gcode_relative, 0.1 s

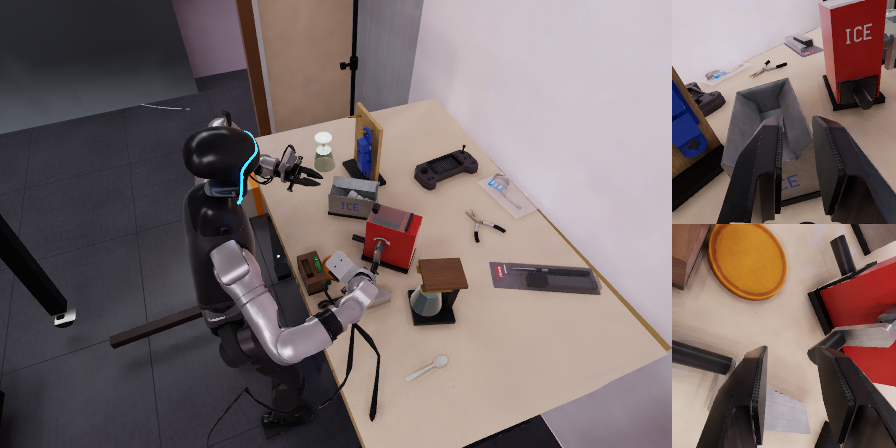R 279 -134 84, 23 65 -72, 82 26 50, 31. L 286 182 132, 77 -64 -6, -63 -73 -26, 19. Camera 29 -636 965, 23 60 -77, 93 -36 0

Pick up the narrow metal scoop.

T1 G91 G1 X-4.1 Y-0.7 Z-2.7 A-5.7 B-1.9 C5.1 S29.8
T2 G91 G1 X0.0 Y0.0 Z0.0 A0.0 B0.0 C0.0 S18.5
